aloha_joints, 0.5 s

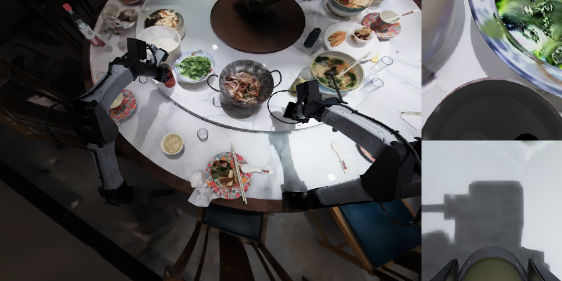R joints 11 99 66 -34 13 28, 390 -359 73, 41 -14 -90, -33 -94 0, 45. L joints -10 134 119 -36 14 16, 593 260 115, 56 -34 -75, -51 -86 1, 57. Camera 42 1 718, 31 3 -95, 2 -100 -3
[-0.166, 2.346, 2.085, -0.624, 0.245, 0.275, 0.58, 0.194, 1.734, 1.147, -0.594, 0.222, 0.492, 0.46]

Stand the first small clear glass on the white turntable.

[-0.159, 2.351, 2.082, -0.621, 0.246, 0.278, 0.53, 0.194, 1.727, 1.147, -0.587, 0.240, 0.489, 0.41]
